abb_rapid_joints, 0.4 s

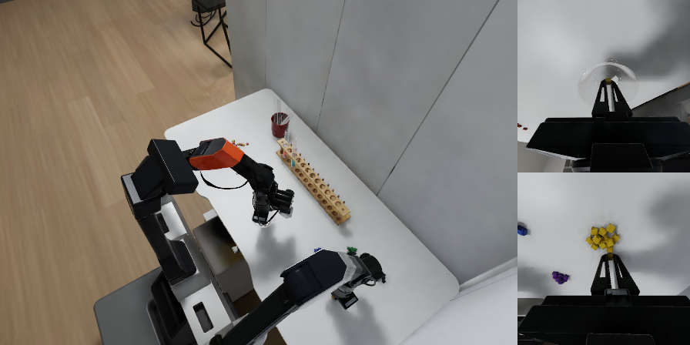R joints -7 127 -76 34 3 -6, 359 -343 16, 0 0 -100, 6 -100 0, 7. L joints -51 142 -112 56 3 -6, 289 1 25, 0 0 -100, -68 -74 0, 7. Camera 42 -425 1025, 27 50 -82, 87 -49 -1
T_ROB_R: MoveAbsJ [-6.7,127.1,-75.9,34.1,3.3,-6.5], vmax, fine, tool0;
T_ROB_R: g_MoveTo 7.0;
T_ROB_L: MoveAbsJ [-50.5,142.2,-111.6,55.9,2.5,-5.9], vmax, fine, tool0;
T_ROB_L: g_MoveTo 6.8;

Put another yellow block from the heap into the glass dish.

T_ROB_R: MoveAbsJ [-6.7,127.3,-75.5,33.5,3.3,-6.5], vmax, fine, tool0;
T_ROB_R: g_MoveTo 2.4;
T_ROB_L: MoveAbsJ [-50.4,142.6,-111.1,55.3,2.6,-6.1], vmax, fine, tool0;
T_ROB_L: g_MoveTo 0.6;
